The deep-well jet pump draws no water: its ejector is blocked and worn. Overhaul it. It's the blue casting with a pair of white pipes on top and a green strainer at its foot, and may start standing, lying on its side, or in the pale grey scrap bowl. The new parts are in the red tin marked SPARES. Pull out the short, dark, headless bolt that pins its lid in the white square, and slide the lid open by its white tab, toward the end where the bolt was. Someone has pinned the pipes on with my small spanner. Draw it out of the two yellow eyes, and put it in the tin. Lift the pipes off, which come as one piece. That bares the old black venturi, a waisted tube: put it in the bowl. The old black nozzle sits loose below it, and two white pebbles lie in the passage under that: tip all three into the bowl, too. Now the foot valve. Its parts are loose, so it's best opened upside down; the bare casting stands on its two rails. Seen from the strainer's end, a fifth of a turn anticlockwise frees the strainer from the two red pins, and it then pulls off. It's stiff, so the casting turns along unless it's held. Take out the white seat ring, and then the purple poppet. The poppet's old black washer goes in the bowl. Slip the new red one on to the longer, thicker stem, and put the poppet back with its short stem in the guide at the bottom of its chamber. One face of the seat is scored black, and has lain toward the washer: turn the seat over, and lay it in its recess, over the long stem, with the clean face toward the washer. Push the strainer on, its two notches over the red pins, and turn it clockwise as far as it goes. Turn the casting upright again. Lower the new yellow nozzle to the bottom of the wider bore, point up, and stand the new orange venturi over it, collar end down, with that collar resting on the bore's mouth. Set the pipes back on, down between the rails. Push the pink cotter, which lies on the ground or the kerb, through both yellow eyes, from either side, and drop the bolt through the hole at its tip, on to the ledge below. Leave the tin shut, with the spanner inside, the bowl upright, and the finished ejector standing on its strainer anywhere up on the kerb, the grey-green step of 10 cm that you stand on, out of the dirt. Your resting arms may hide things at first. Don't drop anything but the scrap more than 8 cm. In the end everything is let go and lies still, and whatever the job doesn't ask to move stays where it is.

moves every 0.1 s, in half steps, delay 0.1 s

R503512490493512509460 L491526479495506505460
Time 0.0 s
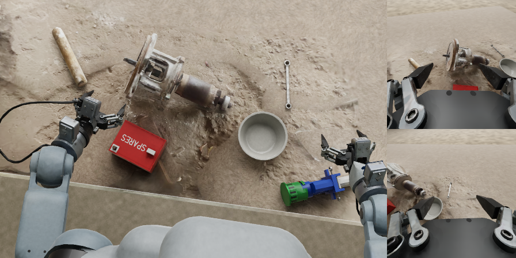C579 R610810311490560579599500512102e611738164 L448807335533558574592498461102e421747189

R507522479486526518460 L483552460489512509460
R509532471481538525465 L470584435479516513460
R512536466477544529484 L464598422476520515460
R510536467476548531494e448530504 L459606414476522517471
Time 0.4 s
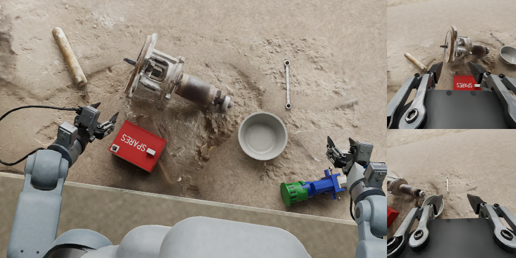C579 R612816305497568573598514490062e603743163 L444818326536566566588500453055e415743189

R514534468476548531500e455530512 L461608414476522517483
R512538464474544531500 L461608414476522517500
R512540464472544532500 L461606414476522517500
R515544462467540528500e558492531 L467592425478518515500
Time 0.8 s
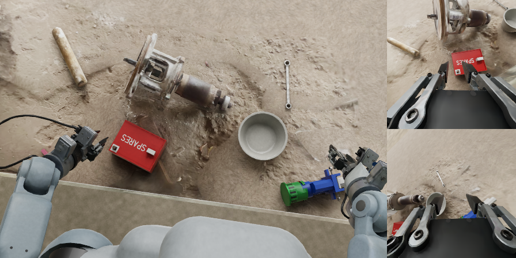C579 R614824297502581558583531453058e597748166 L437839310536580548579502439032e406738192

R513546460463538531500e553498540 L475574441481516510500
R515546460461536531500 L486538471491508505500
R517546462459534531500 L493514491
R520546463459532531500e542508567
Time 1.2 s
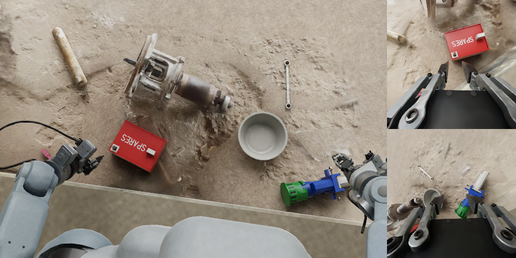C579 R616834288495594534558531425058e606748174 L432851300534587537574500432032e403737196

R523546461457530531500e555498574
R521548457454528534500
R521548459454528534500
R518542468463524529500e550486577
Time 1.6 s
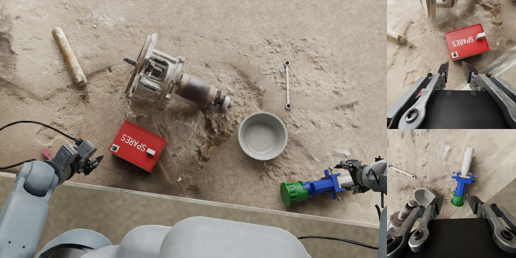C579 R618842280475597507534516407058e614749188 L432851300534587537574500432032e403737196

R517536472468520522500e552476564
R515524476481510510500
R505510491492502503500
hold
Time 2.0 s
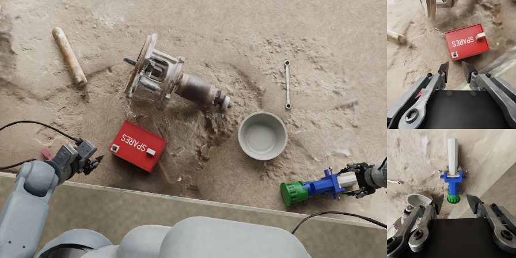C579 R621848275463593494522503403058e620747199 L432851300534587537574500432032e403737196

hold
hold
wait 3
R492526501 L507522509
R484550502496502500500 L516544516
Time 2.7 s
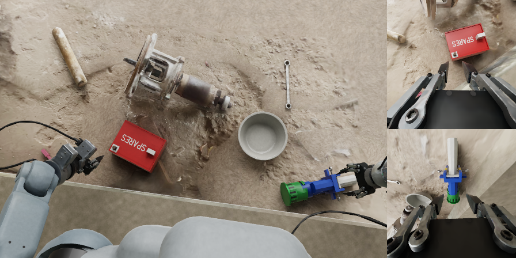C579 R621848275463593494523502403058e620747200 L432851301534587537574500433032e404738196

R472570499494504503500e500504534 L525558523
R472574501494504503500e505500540 L525564525
R479574491494500499500 L523562527
R473572491 L523560523500500498500
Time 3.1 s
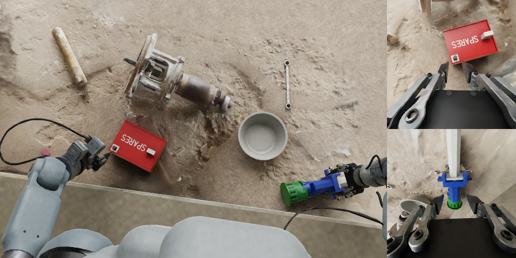C579 R616861276462592492521500402058e620749206 L437862305534587537574500432032e408744203

R475552495 L516546518
R483536494e506496519 L510532513
R494520499e518486514 L503516508
R501512494 L502508504
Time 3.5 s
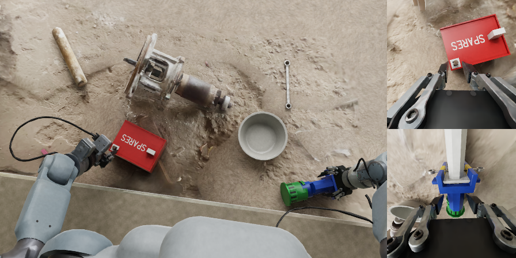C579 R612871275462592491521500402058e618750210 L440871308534586537574499432032e413750208

R500504498498500500460 L500502502502500500468
R500500502500502500460 L500500502502500500468
R498500502500500500460 L500500500500500500478
R498502500500500500467 L498500498500500500490
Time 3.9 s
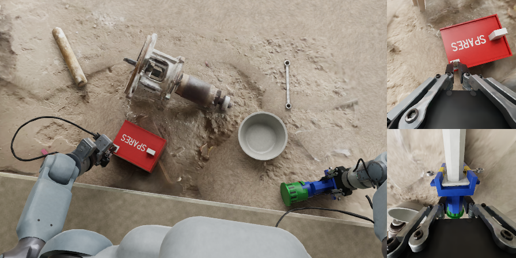C579 R612871275462592491521499402034e619749211 L441871309535586537574500432011e413750209

R498502500500500500467 L498500498500500500490
R498500500500500500467 L498500500500500500490
hold
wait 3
R498484500 L498482498
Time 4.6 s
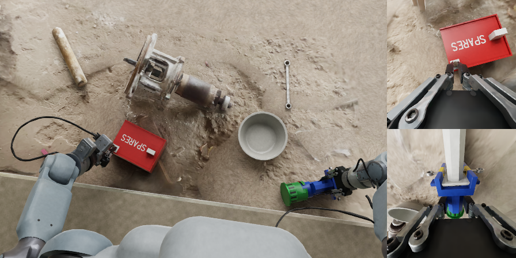C579 R612871275462592491521499402034e619749211 L441871309535586537574500432010e413750209

R498466500 L498464498
R501442510503494496490 L500440500
R503428522507488491490e545462470 L502428500502502500490
R500442534514472482490e542464485 L529420470502528500490
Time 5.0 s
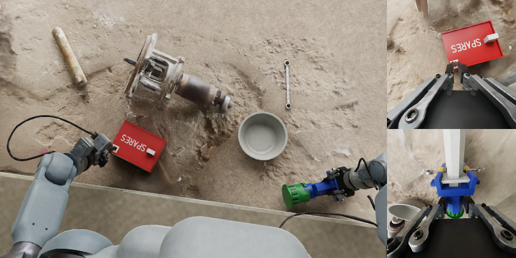C579 R613864274465593489522497403034e622747207 L440864308534586537574499433010e410746206

R499466538515460474490 L551420439502552500490
R491478539515458472490 L563426424500562500490
R491476545517458472490 L568430417500564500490
R498470547519458474490e525476509 L569440419500564500490
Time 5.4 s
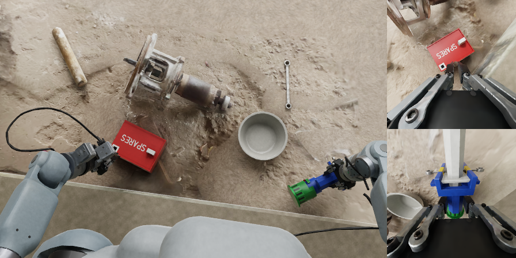C579 R614859280486599491546499411034e627742206 L449849296544587523547500412010e399736204

R495466543519456477490e529470509 L568450417500564498490
R495464539520454479490 L568470417500564498490
R492462535522454481490 L564484418500564500490
R490462531522454483490 L567502419500562498490
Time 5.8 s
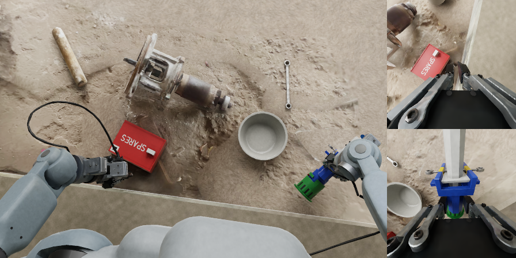C579 R615853287504600503571499430034e632737206 L462842280550587501503500400010e391728209

R489462526522454485490 L567514421500562498490
R485460522523454489490e539448491 L567526421500562500490
R482460518523454489490e541440493 L567530421500562498490
R482460516523454491490 L558526432500552498490
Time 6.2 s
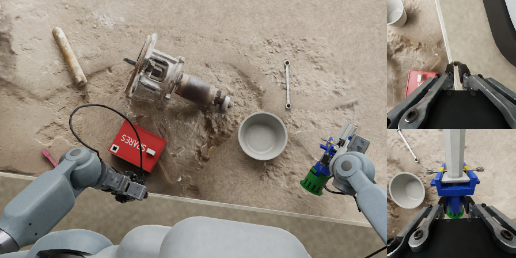C579 R614847292511598519588500452034e637731203 L472845265546587482464500407010e392731216

R476460515524454495490 L546524446500542498490
R473462507524452497490 L527512473500522498490
R470464504524452497490 L511502491498506500490
R466464498522454499490
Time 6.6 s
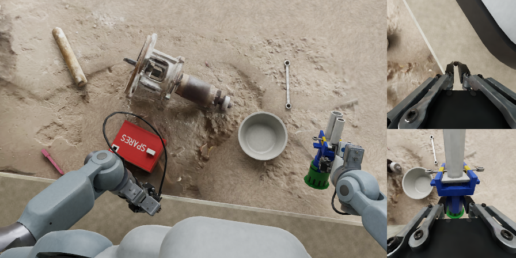C579 R610839294505591540599500489034e644718200 L481849254540587469439500421010e398738220

R461464495522454501490
R457468491523452503490
R454470487521452506490
R449472482519454508490
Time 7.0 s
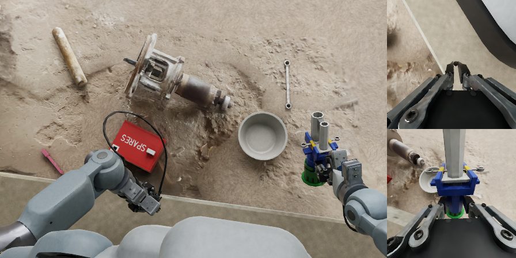C579 R602833293487584553597500523034e648708198 L481849254539587469439500421010e398738221

R449474482521454507490
R445478479519454510490
R442480473517454510490
R438482471518452512490
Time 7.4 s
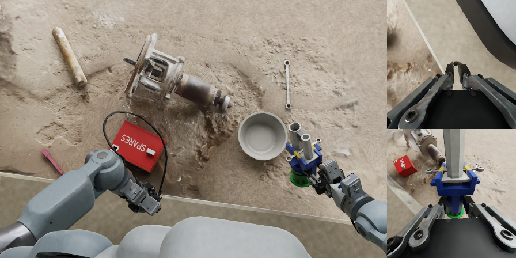C579 R590828288463575556584500554034e650703198 L481849254539587469439500421010e398738221

R436482470516452514490
R431486466514454514490
R425486467514454516490
R417488462512454519490
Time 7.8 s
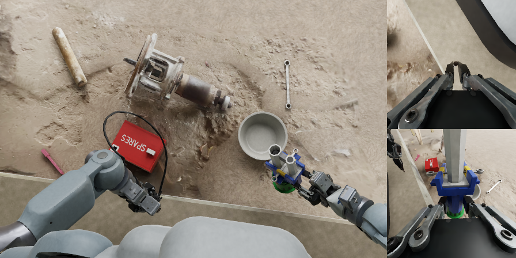C579 R575826280439565545560501580034e649705199 L481849254539587469439500421010e398738221

R415490460512454519490
R410492457510454519490e477560507
R406494453508452519490e471568510
R406496455506456519490
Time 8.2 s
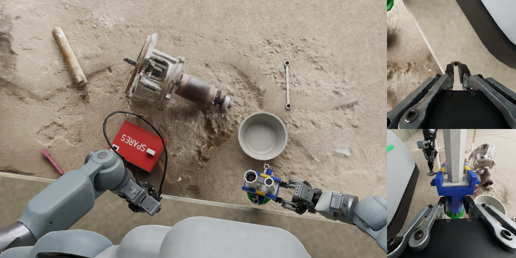C579 R560825270421555527533501594034e646714200 L481849254539587469439500421010e398738221

R406498455504458520490
R404500453502458520490
R403502449502458520490
R414502456502464518490
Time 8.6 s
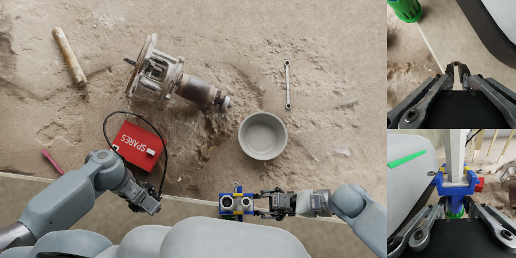C579 R538826257409542497497501600034e638729206 L481849254539587469439500421010e398738221

R425502461500468516490
R457500481501482510490e467538512
R484496500502494504490e484518498
R501494508
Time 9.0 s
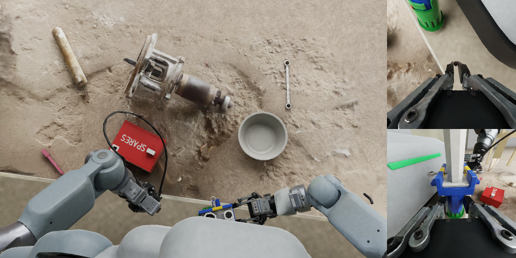C579 R526827250408534480479500598034e631739211 L481849254539587469439500421010e398738221

R497494504
R496494502
R496494502
R494492503
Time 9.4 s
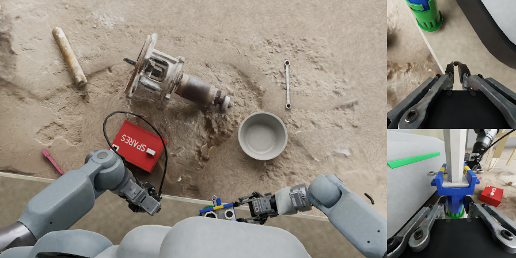C579 R527827250408535480479500598034e631739210 L481849254539587469439500421010e398738221

R494492503
R494492503 L500508500
R494492503 L500514500
R494492503 L498516500
R494492503 L496510500
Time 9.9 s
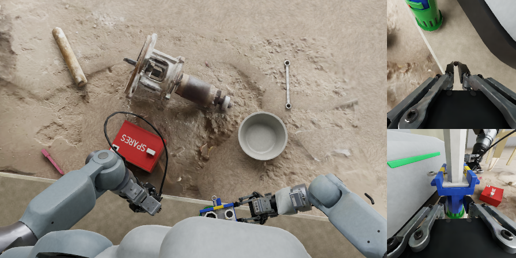C579 R527827250408535480479500598034e631739210 L482850254539587469439500421010e398739221

R494492503 L496512502
R496494502 L498514502
R498496500 L498516500
L498512500
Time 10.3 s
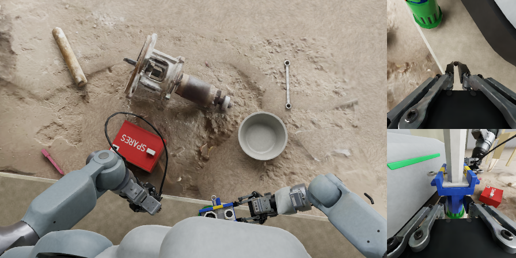C579 R526827250408534480479500598034e630739210 L481853255539587469439500421010e399740221

L498510500
L498510500
L498510500
L498510500
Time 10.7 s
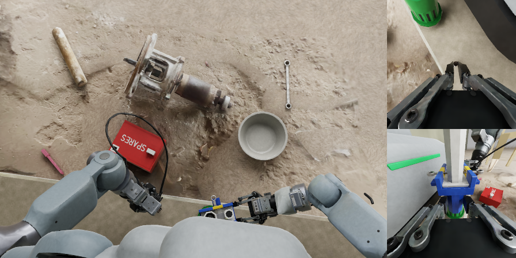C579 R526827250408534480479499598034e630739210 L481854254539587469439500421010e400741221

L498510500
L498510500
L498510500
L498510500
